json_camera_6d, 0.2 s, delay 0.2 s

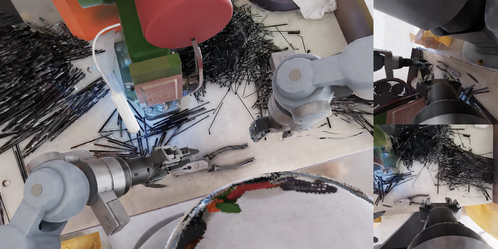R 186 31 916, 1 33 95, 99 -15 4, 60. L 8 66 841, 71 -14 69, -50 58 64, 34. Camera 943, 0 -27 -96
{"right": {"position": [0.186, 0.031, 0.916], "rotation": [-0.152, -0.934, 0.324, 0.988, -0.148, 0.039], "gripper": 0.060}, "left": {"position": [0.008, 0.066, 0.841], "rotation": [0.487, 0.802, -0.347, -0.504, 0.582, 0.638], "gripper": 0.034}}

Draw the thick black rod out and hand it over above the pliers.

{"right": {"position": [0.186, 0.031, 0.916], "rotation": [-0.137, -0.933, 0.332, 0.990, -0.134, 0.032], "gripper": 0.060}, "left": {"position": [0.012, 0.064, 0.839], "rotation": [0.478, 0.810, -0.339, -0.505, 0.569, 0.648], "gripper": 0.035}}
